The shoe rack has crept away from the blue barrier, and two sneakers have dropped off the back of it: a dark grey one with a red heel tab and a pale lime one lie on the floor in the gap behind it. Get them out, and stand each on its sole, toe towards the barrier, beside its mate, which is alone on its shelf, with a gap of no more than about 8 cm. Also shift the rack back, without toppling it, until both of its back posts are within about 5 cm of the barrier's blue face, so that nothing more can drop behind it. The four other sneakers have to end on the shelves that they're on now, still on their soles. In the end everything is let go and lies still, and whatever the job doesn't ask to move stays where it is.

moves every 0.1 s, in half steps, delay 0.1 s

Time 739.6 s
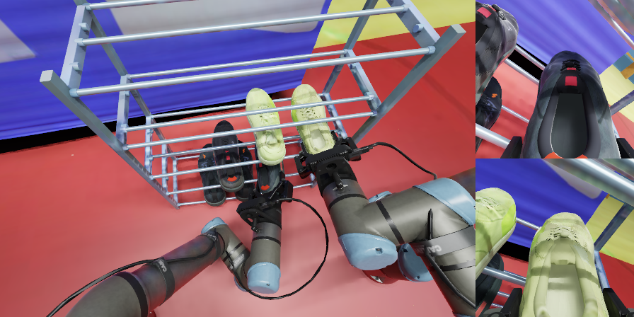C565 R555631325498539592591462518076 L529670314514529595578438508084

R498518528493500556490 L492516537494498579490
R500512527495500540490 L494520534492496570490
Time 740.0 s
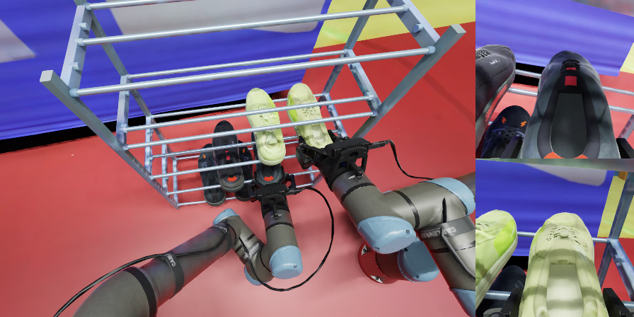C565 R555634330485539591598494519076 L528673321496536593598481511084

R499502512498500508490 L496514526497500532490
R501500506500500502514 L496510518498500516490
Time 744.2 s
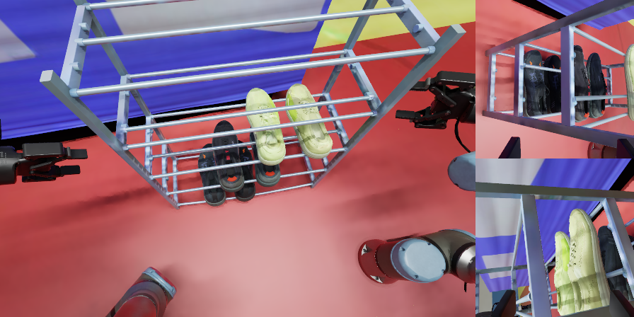C565 R594604336412530538528595489087 L414619306574560532561421508087

R453480547519494523500 L546422588499522442500
R458486531511494515500 L566434579497516452500
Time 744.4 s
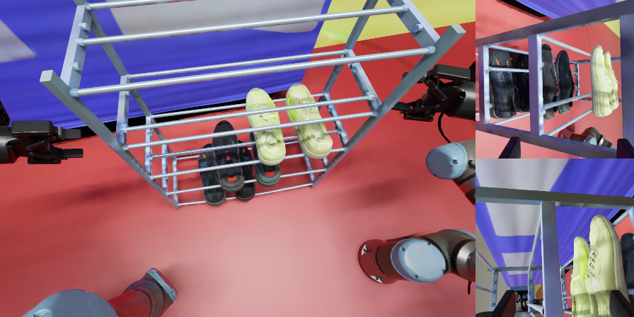C565 R590602341409519538519598497087 L417612314586544525545411504087

R470490522508496510500 L574444570494512462500
R486496509 L564466543497506479500
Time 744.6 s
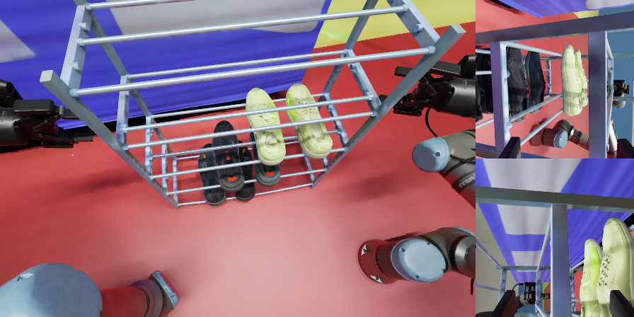C565 R587601344408513537515599501087 L423606321593531520531405503087

R495498505 L545480529498504489500
L519494508
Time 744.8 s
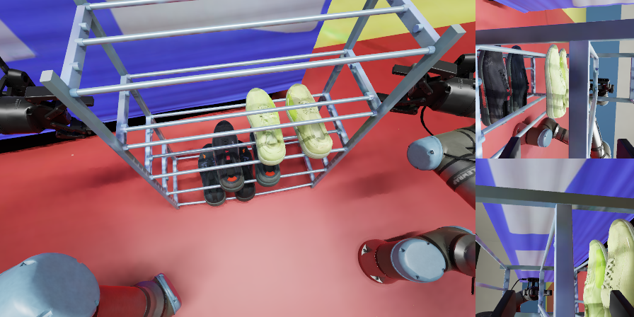C565 R585601344408511537513599502087 L429603325595525518525403504087

L509496504
hold
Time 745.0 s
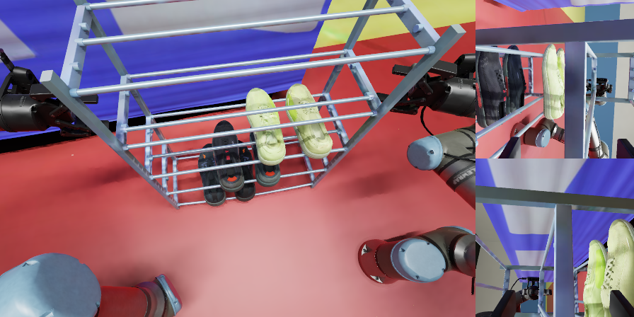C565 R585601344408511537513599502087 L431603326595524517524403504087

hold
R493498503 L508498502
R484498507 L516496504
R464494514 L538492506
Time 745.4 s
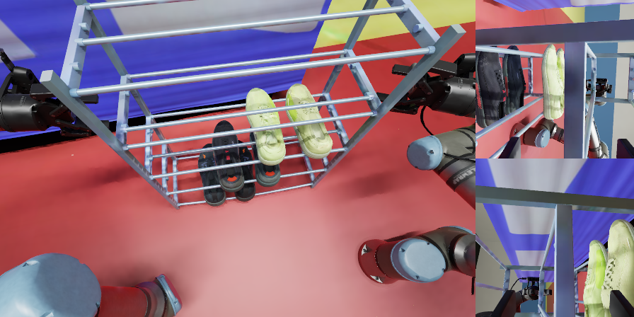C565 R585601345408511537513599502087 L431602326595524517524403504087

R448490521498500498500 L555490510
R437488523 L567488511502500498500
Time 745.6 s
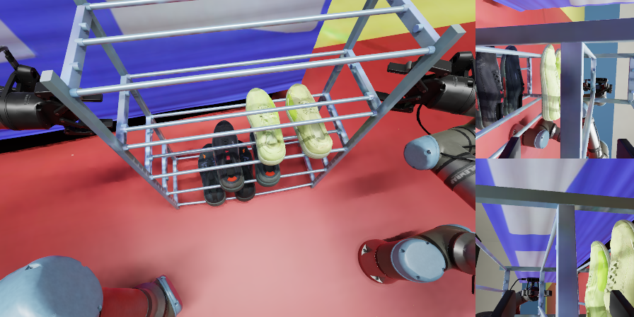C565 R583600346408512537513599502087 L433602327595524517524403504087

R437490525 L567488511
R453490518 L550486507
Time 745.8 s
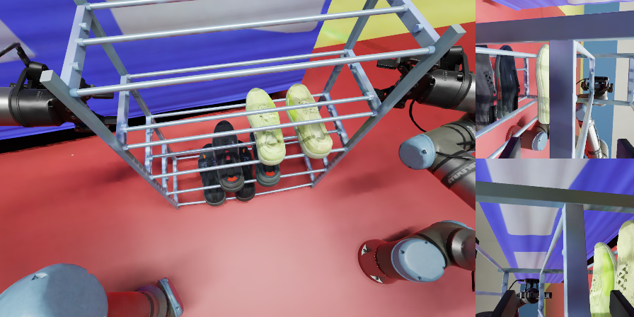C565 R576599348408513537514599502087 L441601328596524517523403504087

R468486513 L534484504
R487484503 L514484501
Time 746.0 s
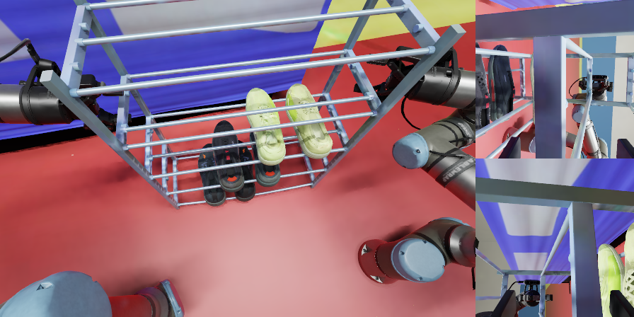C565 R571598350408513537514599502087 L445600329596523518523403504087

R493486503 L508484500
R498486500 L502484500
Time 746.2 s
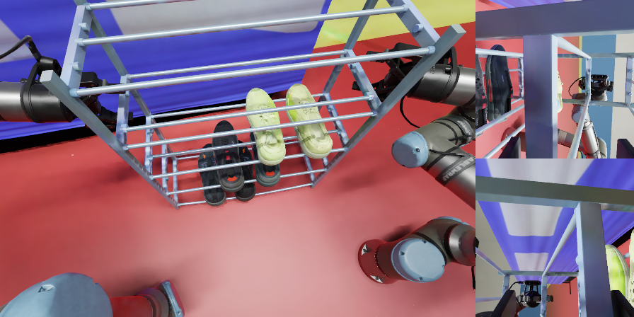C565 R570597350408513537514599502087 L446598329596523518523403503087

R500484500 L502486500
R500484498 L500484500
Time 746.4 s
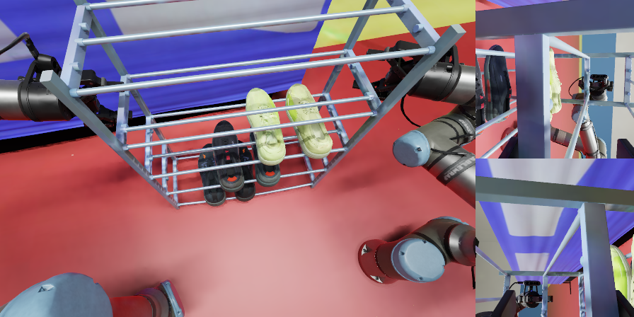C565 R570596351408513537515599501087 L446597329596524518523403503087

R500480498 L500484500
R501474496 L500482500
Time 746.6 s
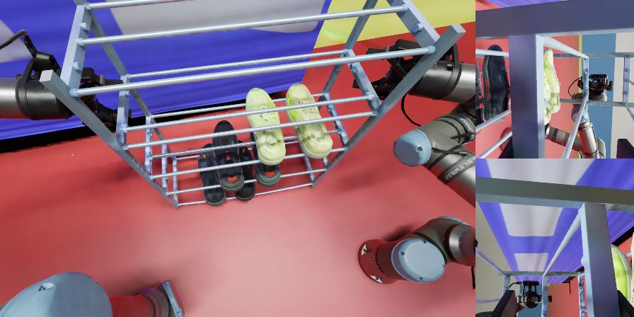C565 R570596351408514536515599501087 L446596329596524518523403503087

R500472498 L500480500
R501474496 L500482500
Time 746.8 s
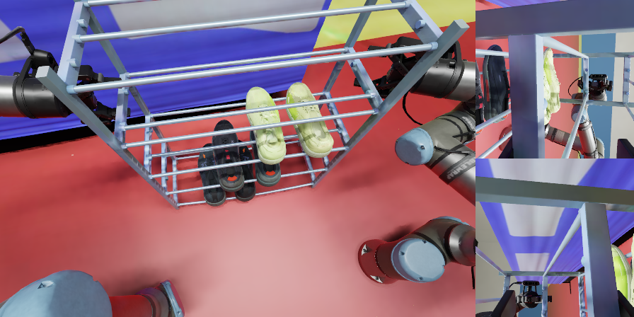C565 R570594351408514536515599501087 L446595329596523517523403504087

R501478496 L500484500
R501484496 L500490500
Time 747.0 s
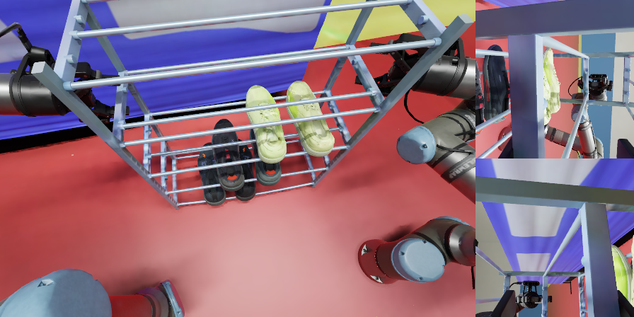C565 R570592351408514537515599501087 L446593329596523517523403504087

R502488498 L500494500
R502490498
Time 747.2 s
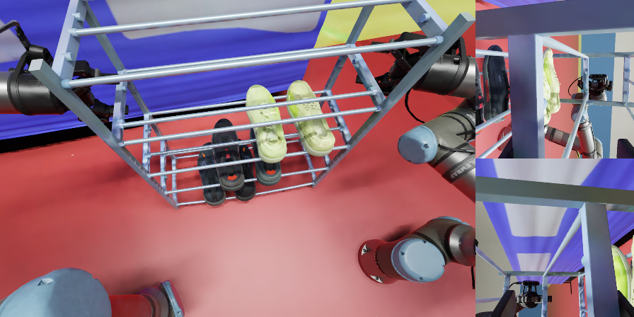C565 R570592351408514537515599501087 L446592329596523517523403504087

R501492496
R500492498
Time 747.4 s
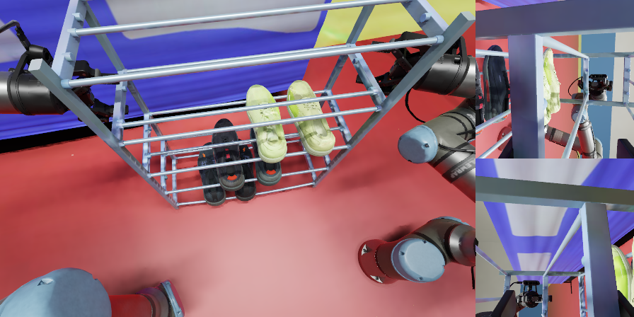C565 R570591351408513536515599501087 L446592329596523517523403504087

R500492498
R500492498
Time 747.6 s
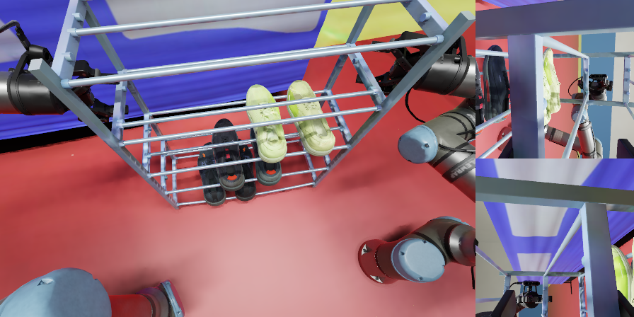C565 R570591351408513537515599501087 L446592329596523517523403504087

R500494498
R500494498
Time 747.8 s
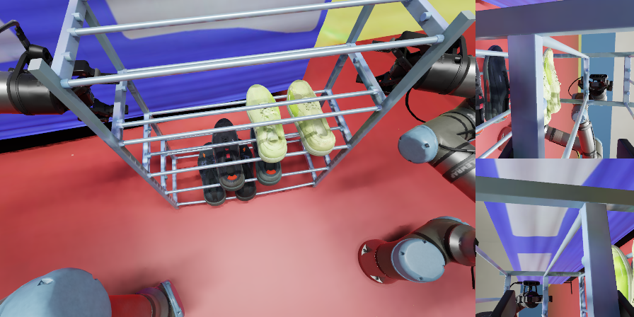C565 R570591351408513537515599501087 L446592329596523517523403503087

R500496498
hold
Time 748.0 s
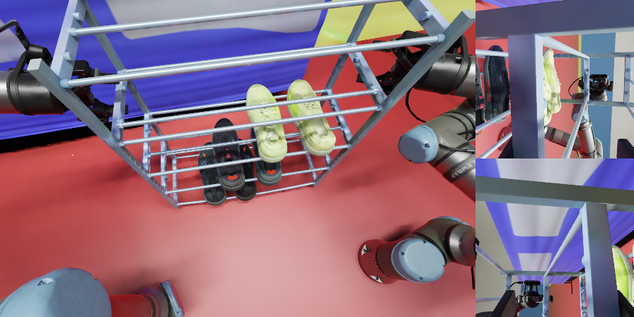C565 R570591350408513537514599502087 L446592329596523517523403503087

hold
hold
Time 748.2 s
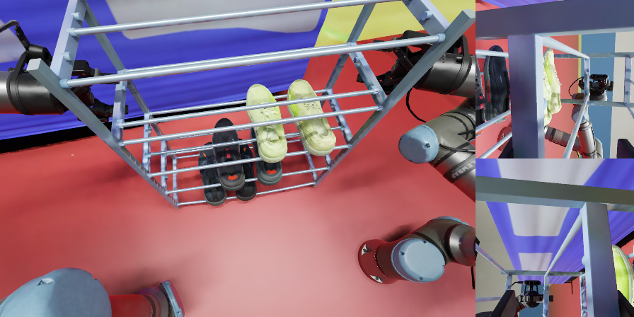C565 R570590350408513537514599502087 L446592329596523517523403503087

R499500504 L499500504
R498500508 L499500506
R496500520 L496500516
R496502528 L495502523
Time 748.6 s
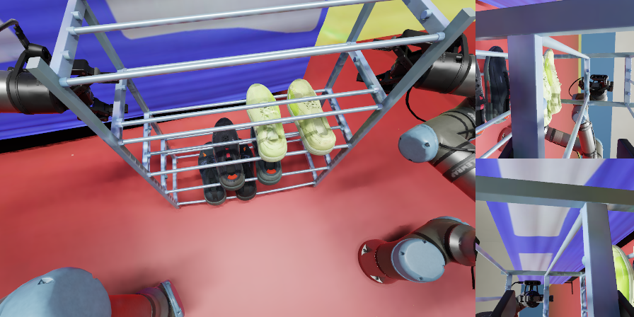C565 R570590351408513537514599502087 L446592330596524518523403503087

R493502541 L492502533500498500500
R491502547 L491502539
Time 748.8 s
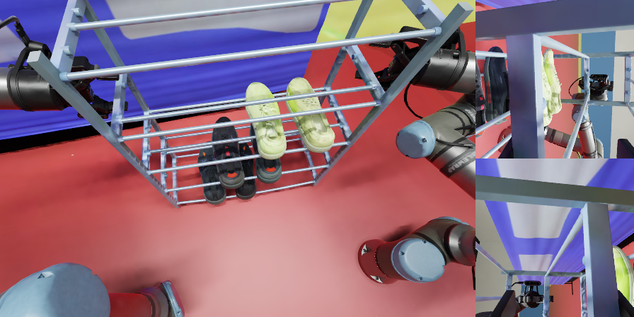C565 R569590353408513537514599502087 L446592331596524518523403503087

R487502559500498500500 L489502547
R486502562 L488502553500498500500
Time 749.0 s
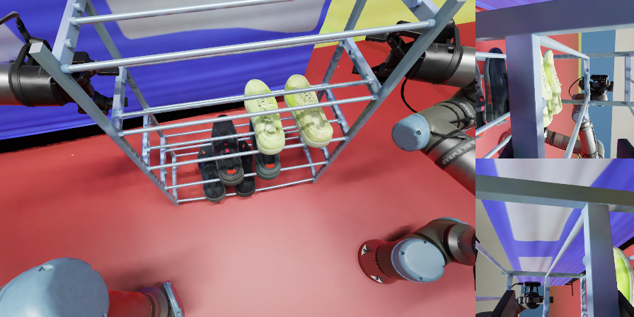C565 R568590358408513536514599502087 L445592335595524519523403503087

R484502570500496500500 L487502557498496500500
R486502573 L488500561
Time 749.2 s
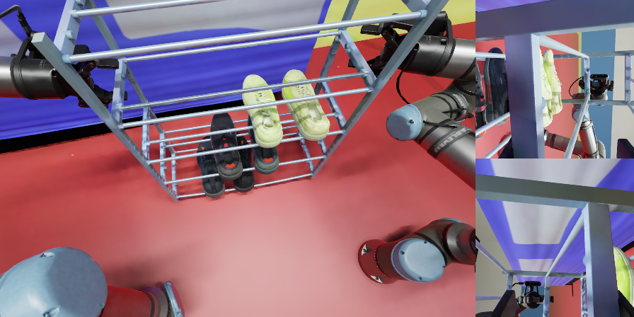C565 R567590364407513535514599502087 L444592340595524519523403503087

R485502577500496500500 L488500563500496500500
R485504577 L487502565
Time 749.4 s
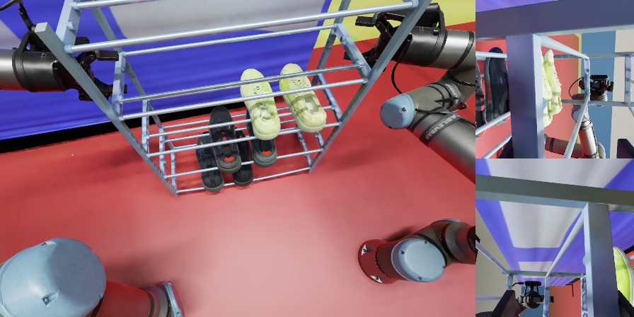C565 R566590371407513534514599502087 L442592346595524520523403504087

R482502578500496500500 L486502562
R483502576 L486502562498498500500
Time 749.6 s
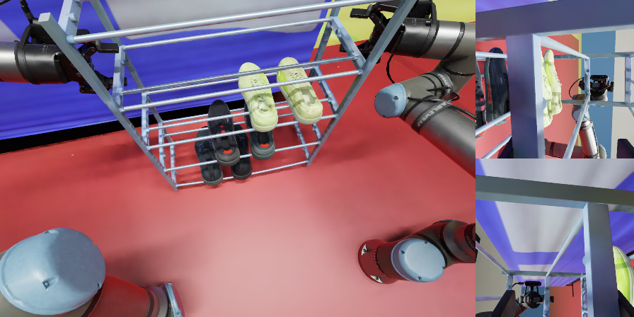C565 R564590376407512534514599502087 L442592350595524521523403504087

R484504572 L487504559498496500500
R487508567500498500500 L489504557
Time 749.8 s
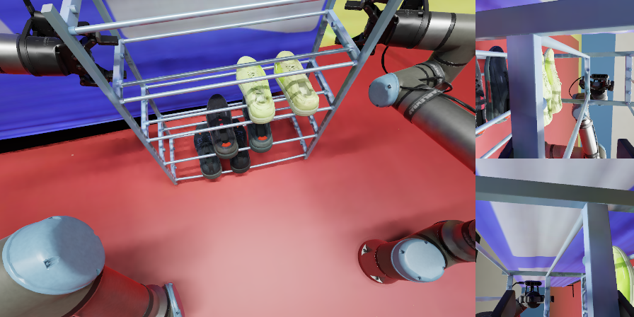C565 R562590384406512533514599502087 L440592357595524522523403505087

R488512561 L491506549
R489512557500496498500 L492506545500498498500
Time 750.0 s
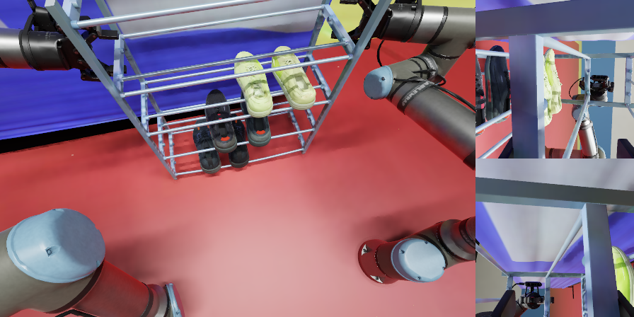C565 R561590390406512532514599503087 L439592362594524523523403505087

R490516545 L492510537
R492518537 L492510533
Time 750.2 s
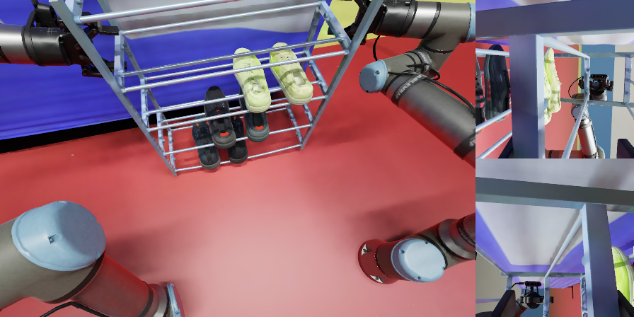C565 R560591394406512532514599503087 L438593365594524523523403505087

R494520525 L495512521
R498516520 L497512514
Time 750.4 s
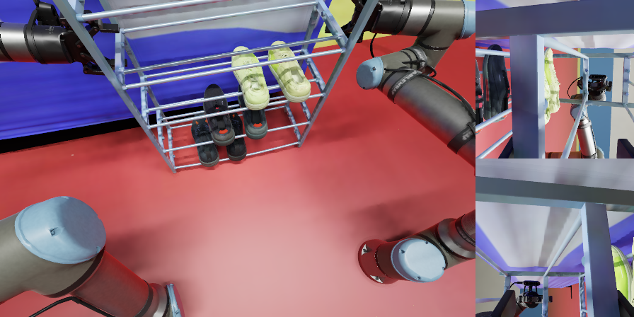C565 R560592397406513531514599503087 L437593368594523524522403505087

R500514508 L501512506
R501514504 L501512504
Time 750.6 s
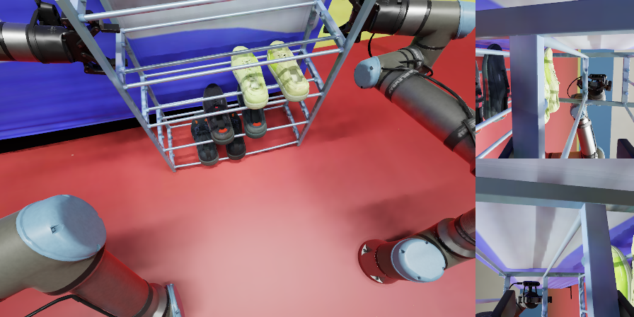C565 R559594399406513531514599503087 L437594369594523524522403505087

R502514502 L502514502
R502516502 L500510500
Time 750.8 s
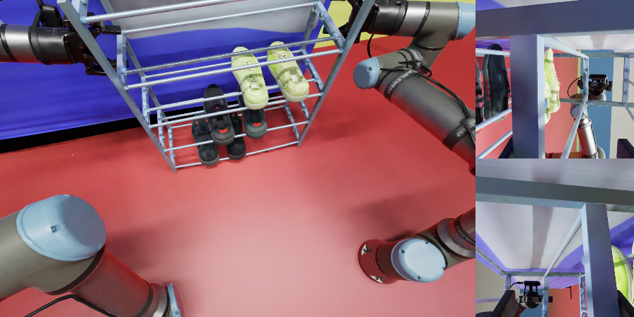C565 R559594399406513531514599503087 L437596369594523524522403505087

R502522502 L500514498
R500526502 L500522500
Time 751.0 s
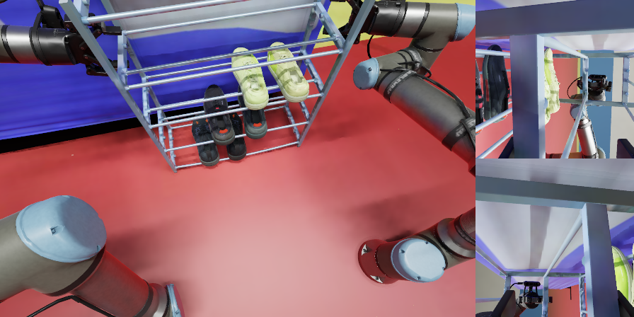C565 R559595400406513531514599503087 L437596370594523524522403505087

R498522502 L500518500
R498518502 L500510498
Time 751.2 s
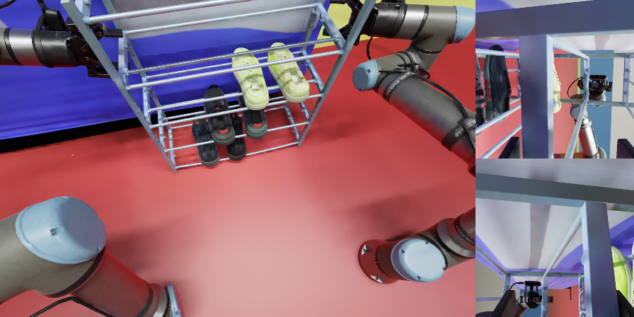C565 R560596399406512531514599504087 L437598370594523524522403505087

R498514502 L502504498
R498514502
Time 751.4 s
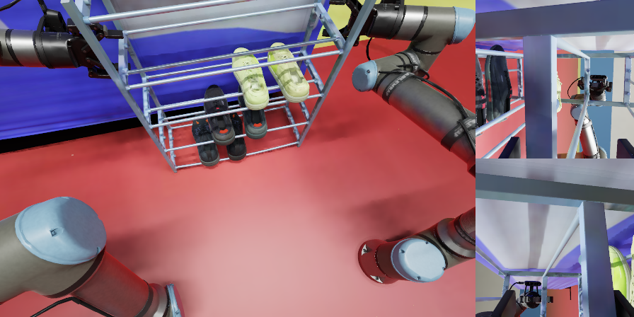C565 R560597399406512531514599504087 L437598370594523524522403505087

R497512503
R497512503
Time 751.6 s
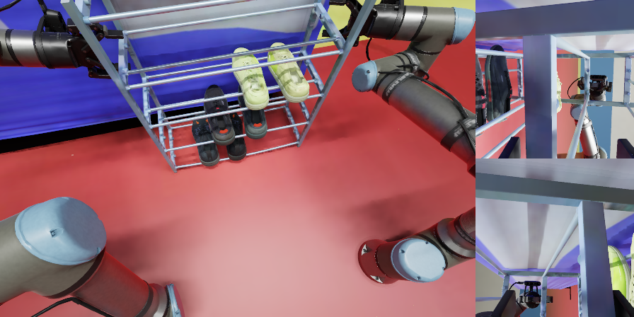C565 R559597399406512531514599504087 L437598370594523524522403505087

R499510504
R500506502
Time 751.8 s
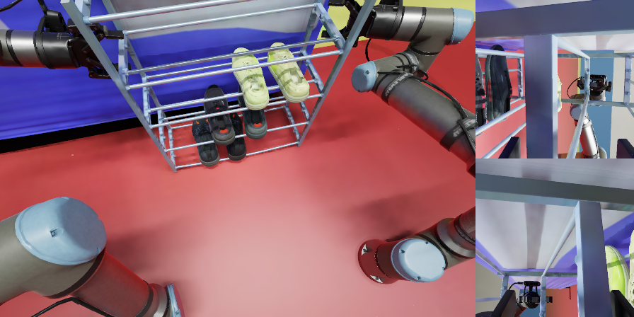C565 R559598399406512531514599504087 L437598370594523524522403505087

R500504500
hold
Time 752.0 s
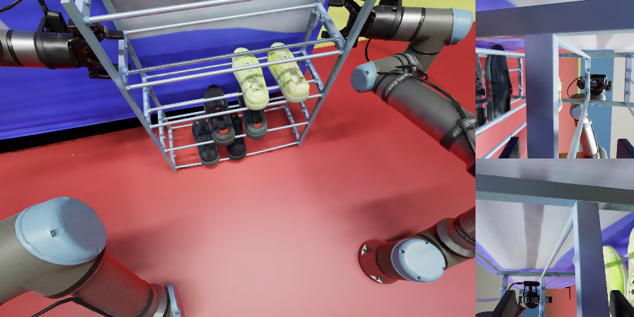C565 R559598400406513531514599503087 L437599370594523524522403505087

hold
hold
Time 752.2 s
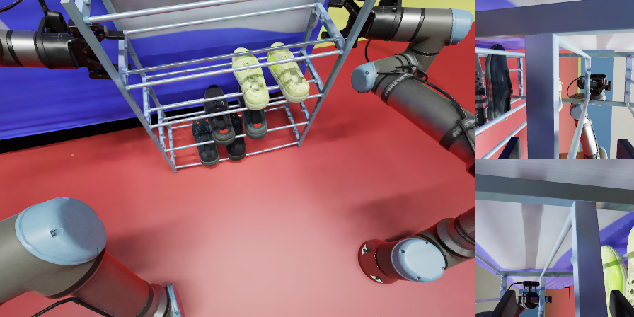C565 R559598400406513531515599503087 L437599370594523524522403505087

hold
R511500496 L486500497
R524500493 L475500494
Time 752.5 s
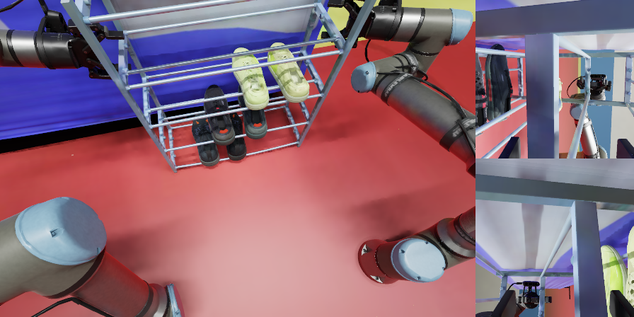C565 R559598400406513531515599503087 L437599369594523524522403505087

R557500482 L440500486
R582498473 L416502481
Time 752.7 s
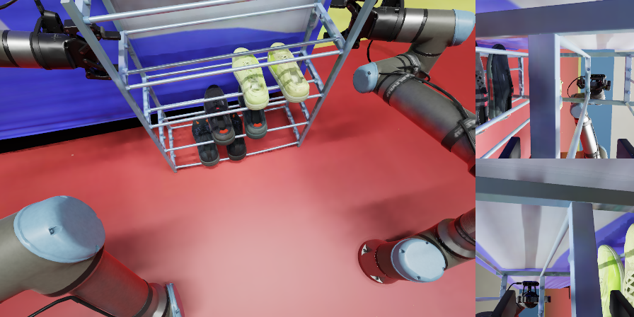C565 R561599399406513531515599503087 L435599369594523524522403505087

R600498465 L397500477
R600496465 L399500475
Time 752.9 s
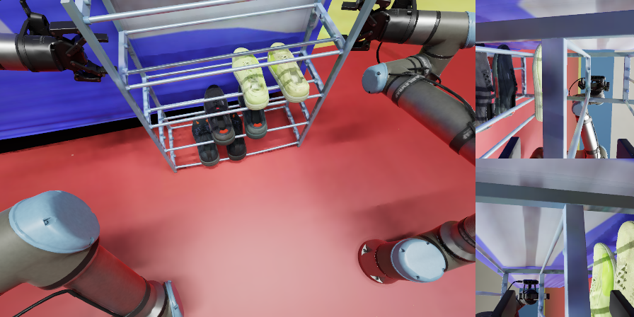C565 R568599397406513531515599503087 L429599367594523524522403505087

R574498474 L422500482
R549498482 L447502488
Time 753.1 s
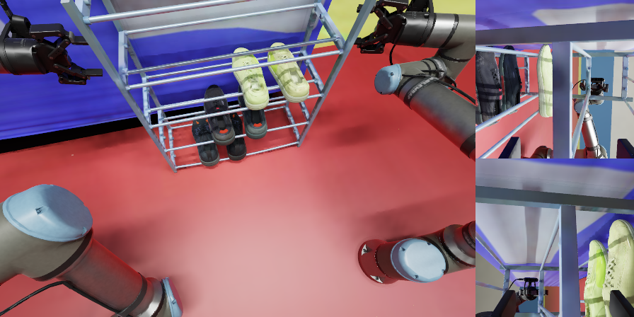C565 R579599393406513531515599503087 L418598364594523524522403505087

R520498492 L476502497
R509498496 L490502498
